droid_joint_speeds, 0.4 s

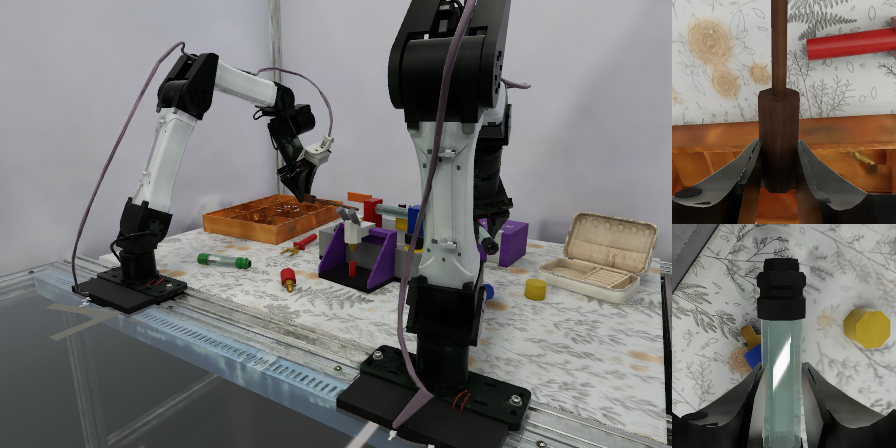R joints 8 73 48 -26 -5 -23, 316 -259 122, 62 17 -76, 47 -86 19, 21. L joints -5 116 101 -64 26 93, 432 229 121, 15 -43 -89, -96 14 -23, 20. Camera -482 -471 350, 81 53 -26, 55 -84 -1

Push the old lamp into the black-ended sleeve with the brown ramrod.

[-0.10, 0.30, 0.32, -0.24, -0.47, -0.71, 1.00, 0.00, 0.00, -0.01, 0.00, 0.00, 0.00, 1.00]
